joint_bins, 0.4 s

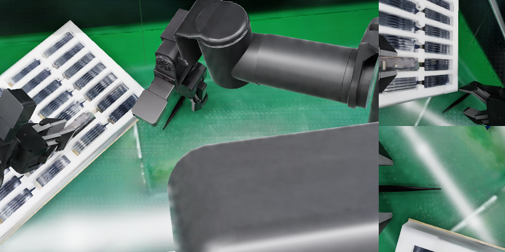R joints -59 -8 87 -65 29 7 73, 434 37 17, 0 0 -100, 59 81 0, 62. L joints 18 45 -2 -110 14 26 -39, 373 267 50, 46 -56 -69, -78 -63 0, 19. Camera 45 66 881, 35 -4 -94, -11 -99 0

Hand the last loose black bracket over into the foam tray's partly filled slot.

128 128 128 128 128 128 128 51 128 128 128 128 128 127 128 96
